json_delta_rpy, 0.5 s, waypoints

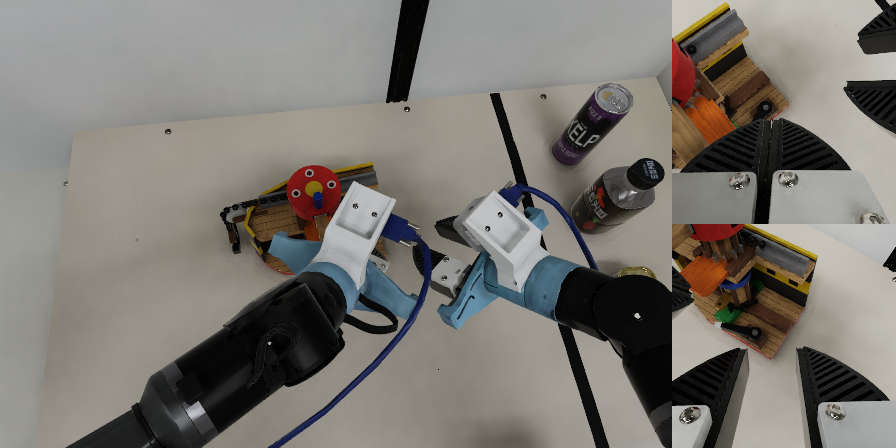R 310 -183 163, 59 46 -66, 64 -77 4, 33. L 303 -92 170, 50 -33 -80, -55 -83 0, 0. Camera 121 -39 710, 38 -4 -92, -11 -99 0

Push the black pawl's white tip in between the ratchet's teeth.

{"right": {"position": {"x": -2.2, "y": 44.5, "z": -48.5}, "rotation": {"roll": 2.6, "pitch": -3.6, "yaw": -13.9}, "grip": 0.16}, "left": {"position": {"x": -3.8, "y": 34.9, "z": 5.9}, "rotation": {"roll": -0.8, "pitch": -0.8, "yaw": 4.3}}}
